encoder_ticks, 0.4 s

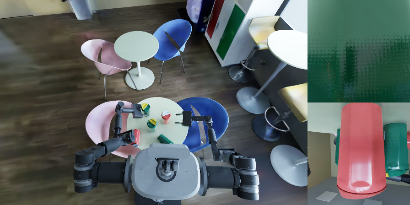R joints -71 81 87 -55 83 82 76, 559 -137 76, 10 95 -31, -99 10 0, 80. L joints -122 -108 67 -53 -37 78 -86, 641 156 48, 23 -85 -47, 96 26 0, 80. Camera -128 49 1456, 53 2 -85, 4 -100 0
1236,2968,3043,1420,2992,2985,2911,80,656,822,2815,1440,1631,2936,1074,80

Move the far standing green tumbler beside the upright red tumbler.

1242,2969,3040,1426,2989,2988,2912,80,657,824,2820,1440,1629,2934,1072,73
